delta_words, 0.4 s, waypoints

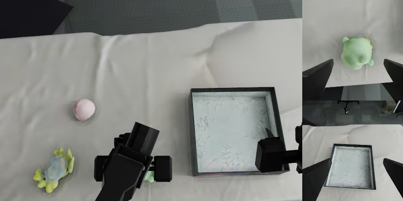R 282 613 178, -8 66 75, 100 1 9, 86. L -42 837 145, 1 98 22, 100 -1 -1, 86. Camera 944, 0 93 37, 100 0 0

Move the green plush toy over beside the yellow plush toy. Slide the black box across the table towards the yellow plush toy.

R right 43 down 83 away 118 tipnear 19 cw 2 tipright 4 L right 7 down 11 near 3 tipnear 2 tipleft 1 open 1
